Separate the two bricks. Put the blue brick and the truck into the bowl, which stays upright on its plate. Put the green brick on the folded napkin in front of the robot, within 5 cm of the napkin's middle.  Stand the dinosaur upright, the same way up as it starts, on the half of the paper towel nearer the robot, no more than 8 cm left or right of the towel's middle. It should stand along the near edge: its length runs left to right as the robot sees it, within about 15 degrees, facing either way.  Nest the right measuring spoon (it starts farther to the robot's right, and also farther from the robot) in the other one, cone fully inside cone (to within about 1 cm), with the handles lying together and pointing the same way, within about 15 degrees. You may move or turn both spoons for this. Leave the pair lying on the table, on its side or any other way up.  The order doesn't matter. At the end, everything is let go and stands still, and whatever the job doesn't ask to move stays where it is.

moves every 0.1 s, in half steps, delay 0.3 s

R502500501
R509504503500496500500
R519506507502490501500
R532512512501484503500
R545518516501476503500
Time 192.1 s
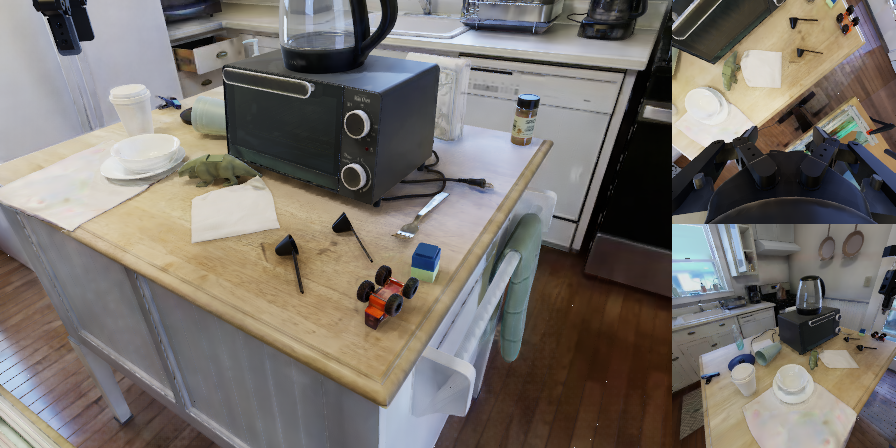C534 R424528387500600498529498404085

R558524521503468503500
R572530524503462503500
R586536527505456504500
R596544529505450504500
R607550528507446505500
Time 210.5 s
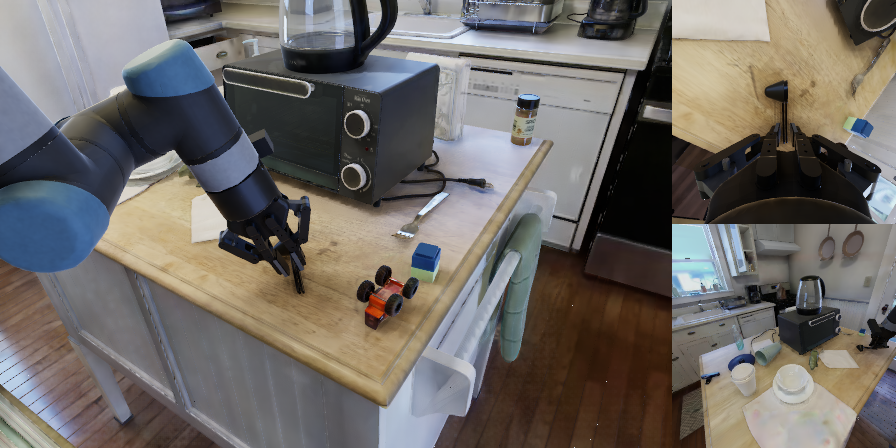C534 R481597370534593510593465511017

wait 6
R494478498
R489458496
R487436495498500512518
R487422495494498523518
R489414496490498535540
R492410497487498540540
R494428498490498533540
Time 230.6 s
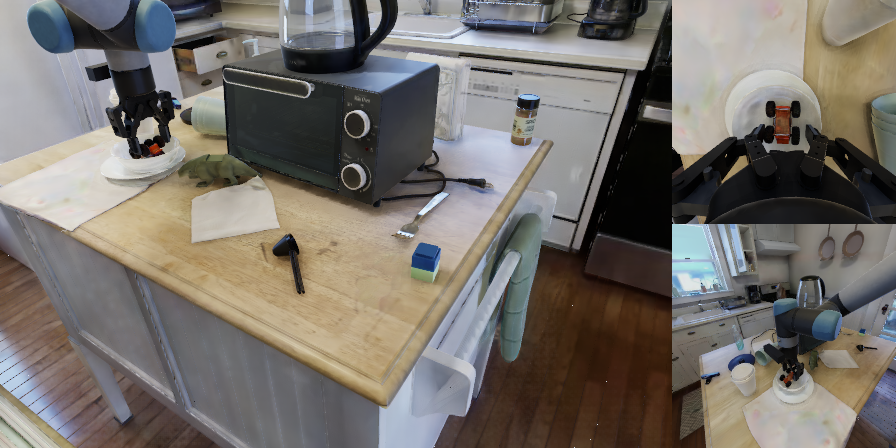C534 R399593469500600500554500584063

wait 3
R503470499
R504440495
R515414476500510500500
R528394457500520500500
R548388428500534500500
R563388404500544500500
R574392384500552500500
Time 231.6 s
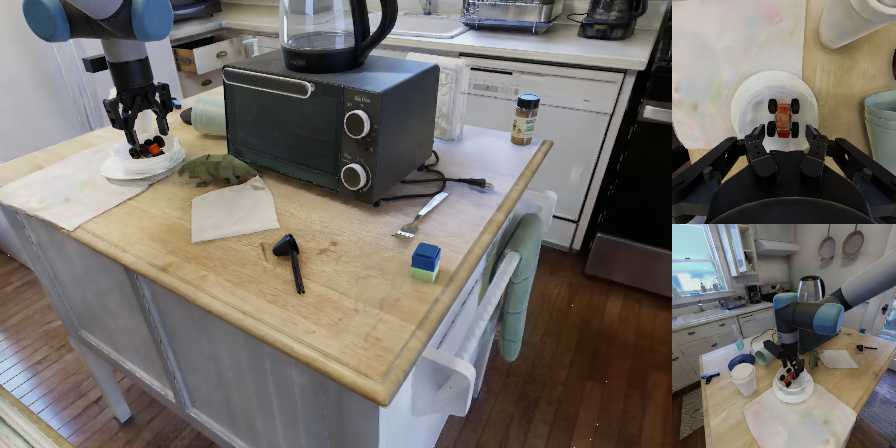C534 R399587468500600500555500584063

R579396371500556500500
R561422397500544500495
R562424395500544500495
R565422392500546500495
R573416382499550502490
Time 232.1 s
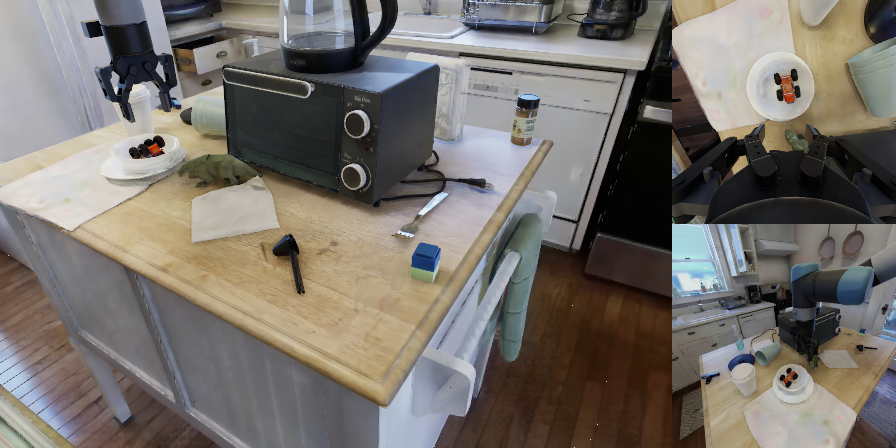C534 R409570454500600500572500570063

R578408373499554502500
R582404368499558502500
R561428397499544502500
R562426395500546500500
R560428399500544500500
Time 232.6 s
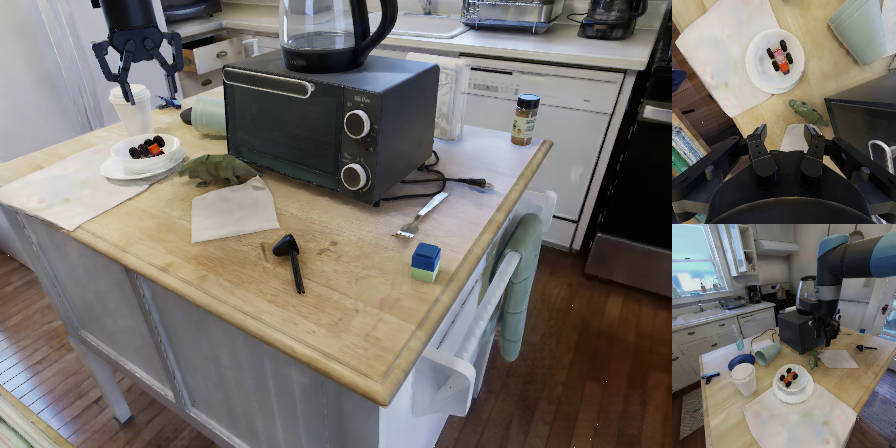C534 R419557438500600500587500550057

R564424394500546500500
R550442416497536501500
R535462440497526501500
R519480464497514501500
R509490482500508500500
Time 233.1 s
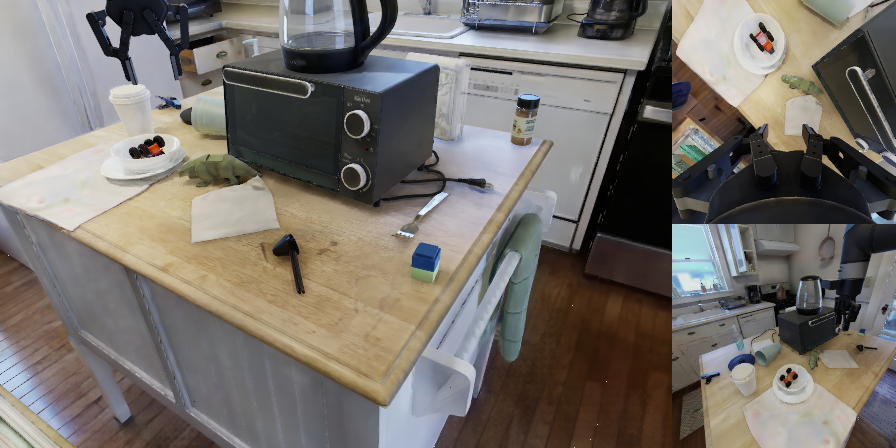C534 R429545422500600501596500527053

R505496491
R503498497
hold
hold
hold
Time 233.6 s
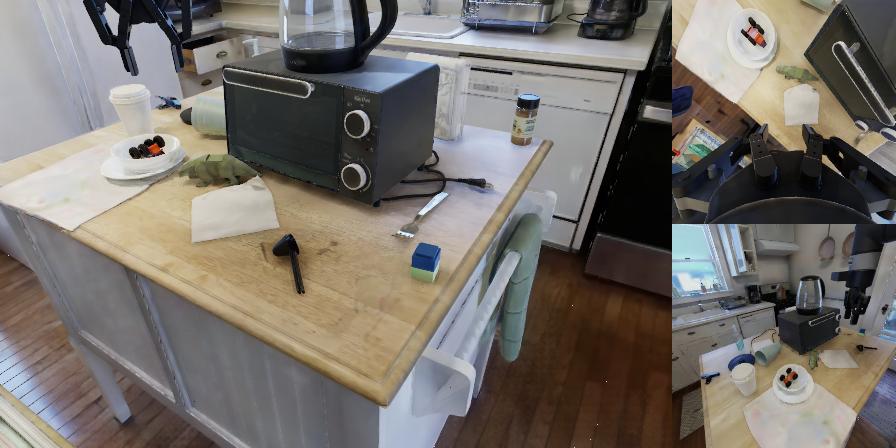C534 R433541416500600500598500519053

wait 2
R521508501500502500500
R583528500500512500500
R674558489500526500500
R777596465500542500500
R747584465500536500500
R691566467500528500500
R734590430500534500500
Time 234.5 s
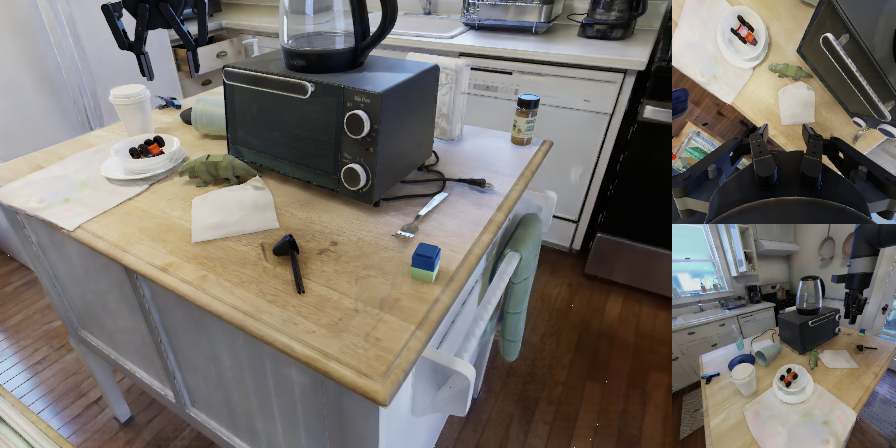C534 R441544416500600500599500514053

R679570442500526500500
R754612388500538500500
R701590405500532500500
R748626352500540500500
R689598379500532500500
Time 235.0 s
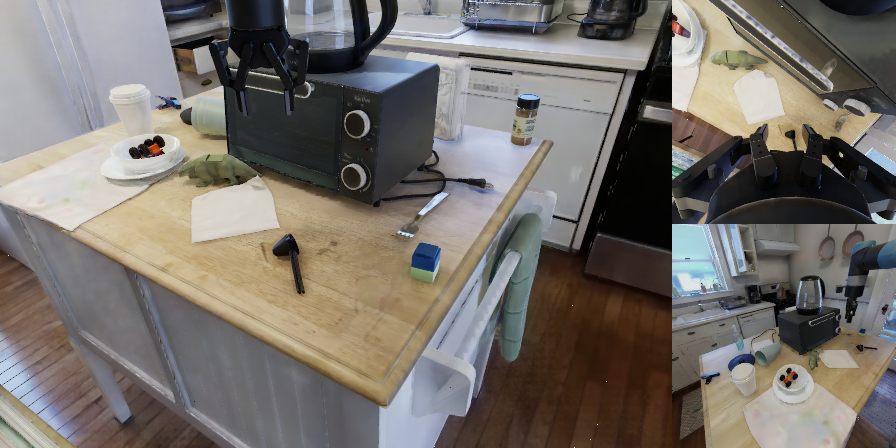C534 R476557409500600500600500496053

R710622338500536500500
R655594372500528500500
R655604354500530500500
R626588371500524500500
R591566401500518500500
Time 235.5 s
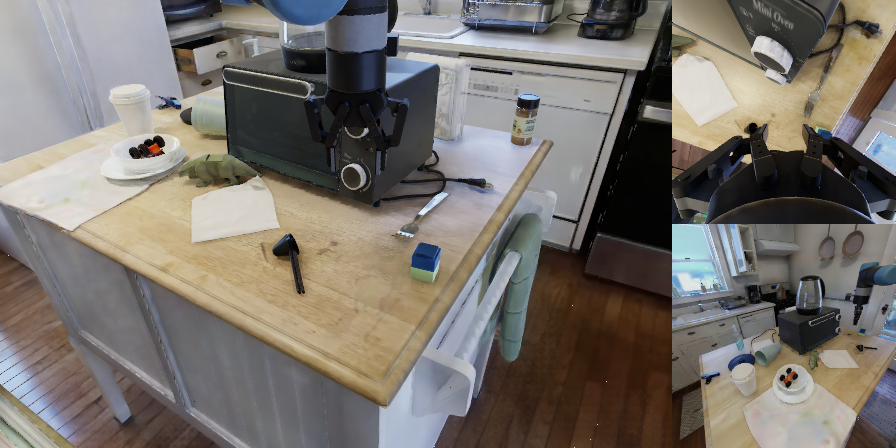C534 R508573391500600500597500478053

R560544435500512500500
R535524464501506498500
R520512482
R512504491
R506502496
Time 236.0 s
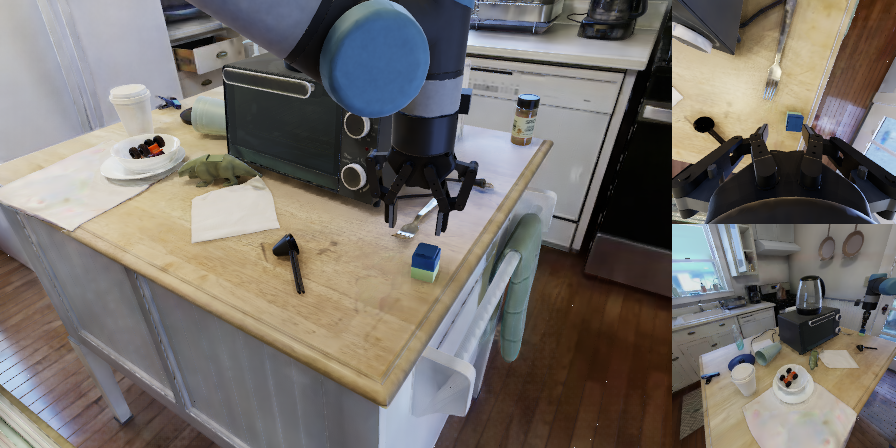C534 R524585374499600500594501466053

hold
hold
hold
hold
hold
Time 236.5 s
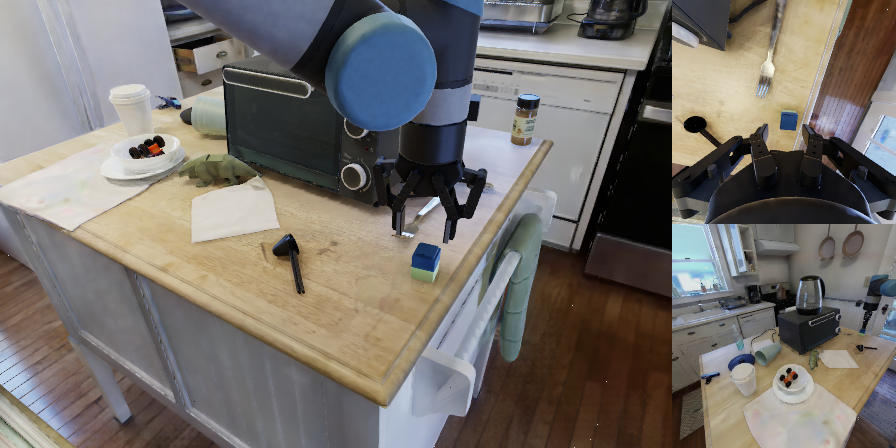C534 R526586372500600500594500466053

R504504501499504502500
R506510500499508502500
R509514499499512502500
R509514499500512500500
R507516498500510500500
R507516498500508500500
R507516498
R505516498
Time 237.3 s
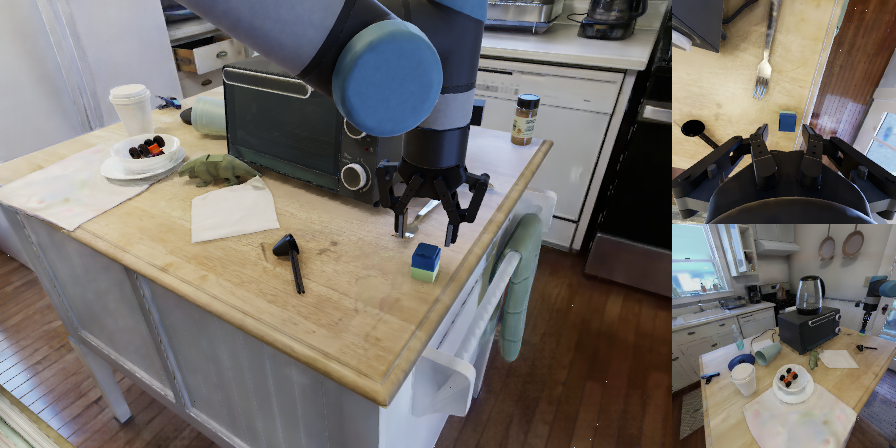C534 R527588372500600500593500462053

R504512499
R504512499
R503510499
R503510499
R503510499
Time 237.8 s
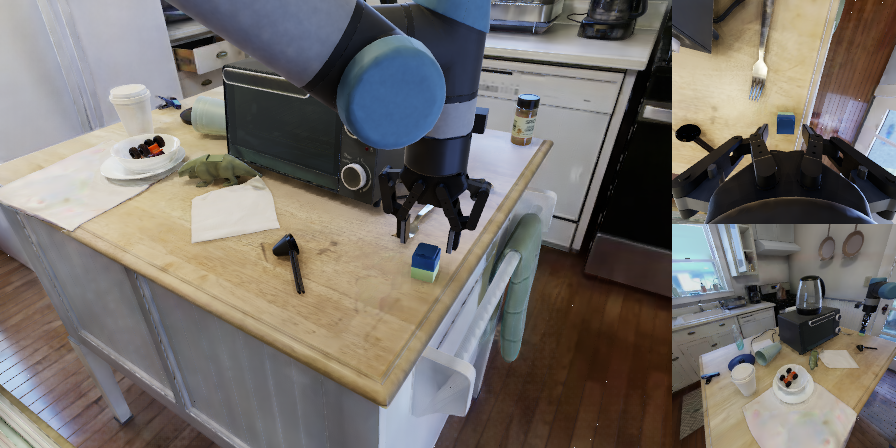C534 R528590372500600500592501460053

R500510500
R500510500
R498510499
R498510499
R498510499
